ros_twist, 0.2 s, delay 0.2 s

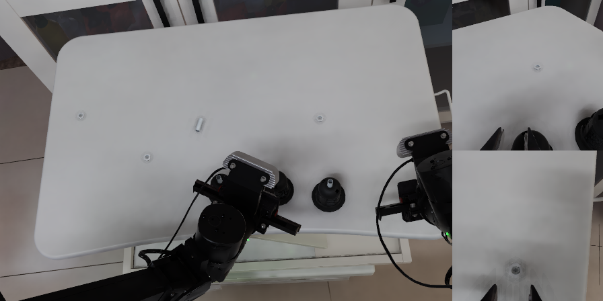R 292 -171 41, 56 12 -82, 21 -98 0, 24. L 298 66 86, 85 -38 -37, -42 -91 -2, 19. Camera 0 11 849, 40 14 -90, 5 -99 -13

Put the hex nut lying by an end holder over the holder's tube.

right_twist: {linear: {x: 0.000, y: 0.000, z: 0.000}, angular: {x: 0.00, y: 0.00, z: 0.00}}
right_gripper: {position: 0.025}
left_twist: {linear: {x: 0.071, y: 0.088, z: 0.034}, angular: {x: 0.13, y: 0.42, z: 0.16}}
left_gripper: {position: 0.019}
